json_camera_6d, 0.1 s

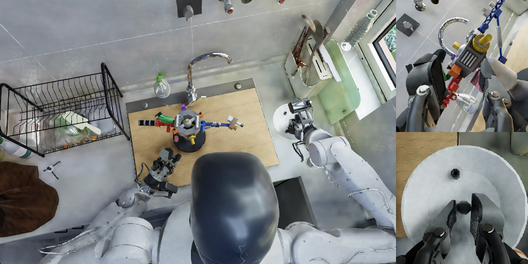R 363 -43 1060, -15 -42 90, 97 -26 4, 16. L -89 86 1068, 64 -76 -4, 56 44 70, 36. Camera 1243, -1 -32 -95
{"right": {"position": [0.363, -0.043, 1.060], "rotation": [-0.214, -0.873, -0.438, 0.966, -0.256, 0.038], "gripper": 0.016}, "left": {"position": [-0.089, 0.086, 1.068], "rotation": [0.520, 0.476, -0.710, 0.562, 0.436, 0.703], "gripper": 0.036}}

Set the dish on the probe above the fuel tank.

{"right": {"position": [0.309, -0.029, 1.034], "rotation": [-0.306, -0.837, -0.453, 0.924, -0.376, 0.071], "gripper": 0.000}, "left": {"position": [-0.089, 0.086, 1.068], "rotation": [0.520, 0.476, -0.709, 0.561, 0.435, 0.704], "gripper": 0.037}}
